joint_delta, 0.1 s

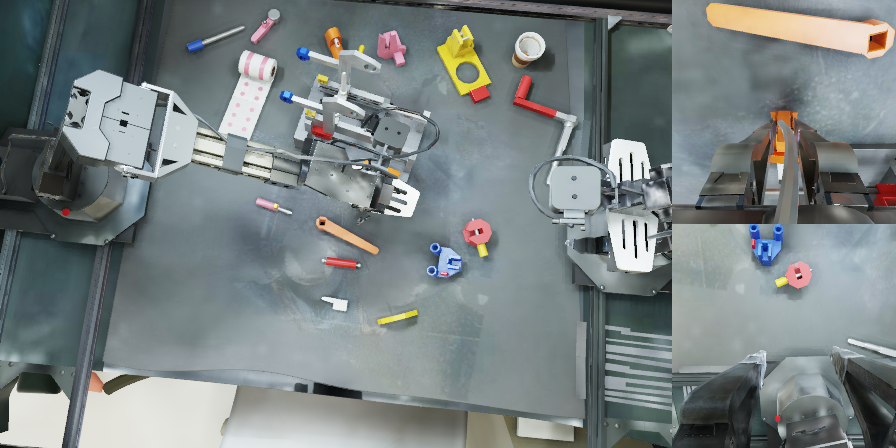R joints 13 -42 32 -2 84 13, -36 -281 244, -1 25 -97, 100 2 -1, 50. L joints -1 32 -6 17 61 -86, 31 -22 26, 25 -7 -96, 25 97 -1, 12. Camera -196 22 919, 19 1 -98, 9 -100 1

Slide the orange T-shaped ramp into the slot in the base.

R500500500500500500501 L522505485505503506494
